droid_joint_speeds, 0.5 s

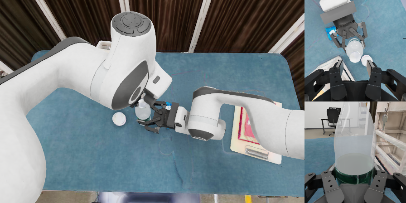R joints -43 52 56 -131 89 144 146, 481 60 103, 19 96 -21, 98 -19 1, 61. L joints -30 -4 8 -126 1 121 54, 480 55 287, 0 1 -100, -85 53 0, 47. Camera 237 -5 864, 37 3 -93, 9 -100 0

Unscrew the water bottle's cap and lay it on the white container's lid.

[0.00, 0.00, 0.00, 0.00, 0.00, 0.00, 0.00, 0.75, -0.01, 0.00, 0.01, 0.00, 0.01, 0.01, 0.00, 0.45]
